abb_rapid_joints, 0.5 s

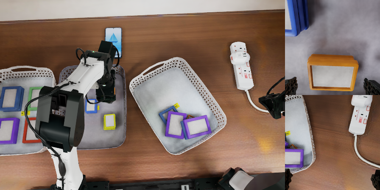R joints -48 77 80 -79 -33 -55, 241 -373 261, 53 23 -82, 24 -96 -11, 88. L joints -15 120 84 -54 0 -105, 372 152 36, 0 -1 -100, 100 1 0, 72. Camera 16 28 905, 36 -1 -93, -4 -100 -1
T_ROB_R: MoveAbsJ [-47.9,77.3,80.0,-79.4,-33.1,-55.4], vmax, fine, tool0;
T_ROB_R: g_MoveTo 87.6;
T_ROB_L: MoveAbsJ [-15.3,119.9,84.1,-54.4,0.2,-105.1], vmax, fine, tool0;
T_ROB_L: g_MoveTo 72.5;

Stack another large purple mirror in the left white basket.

T_ROB_L: MoveAbsJ [-24.8,109.8,91.6,-67.6,0.5,-81.6], vmax, fine, tool0;
T_ROB_L: g_MoveTo 73.3;
